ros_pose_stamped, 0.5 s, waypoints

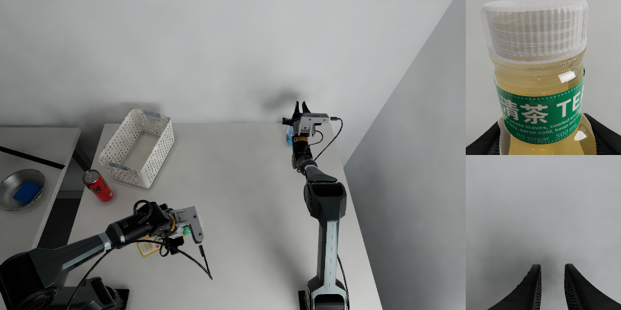R 657 -310 180, 98 -2 19, -2 -100 0, 22. L 188 121 110, 20 -12 -97, -93 -34 -15, 57. Camera -99 -42 959, 56 -1 -83, 0 -100 2
right_pose: {position: {x: 0.6568, y: -0.3097, z: 0.1804}, orientation: {x: 0.638, y: -0.007, z: 0.770, w: 0.009}}
right_gripper: {position: 0.0217}
left_pose: {position: {x: 0.1881, y: 0.1213, z: 0.1098}, orientation: {x: -0.809, y: 0.575, z: -0.118, w: 0.012}}
left_gripper: {position: 0.0569}

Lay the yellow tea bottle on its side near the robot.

right_pose: {position: {x: 0.6530, y: -0.3150, z: 0.2152}, orientation: {x: 0.610, y: -0.003, z: 0.792, w: 0.019}}
right_gripper: {position: 0.0000}
left_pose: {position: {x: 0.1547, y: 0.0893, z: 0.0816}, orientation: {x: -0.709, y: 0.696, z: 0.084, w: 0.073}}
left_gripper: {position: 0.0179}
